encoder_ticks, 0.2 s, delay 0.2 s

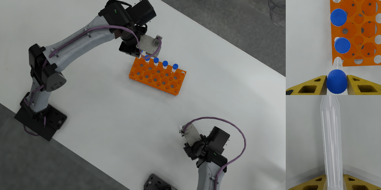R joints 1 86 40 -40 -9 -65, 231 -282 13, 7 16 -98, 91 -41 0, 15. L joints -23 127 124 -78 15 54, 411 94 144, 4 -29 -96, -98 -20 2, 20. Camera 211 -50 971, 8 5 -100, 55 -84 0
2060,3023,2504,1591,1945,1313,15,1789,3493,3455,1163,2216,2667,20

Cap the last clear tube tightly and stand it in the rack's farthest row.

2059,2987,2548,1505,1950,1319,6,1788,3468,3450,1173,2213,2661,8
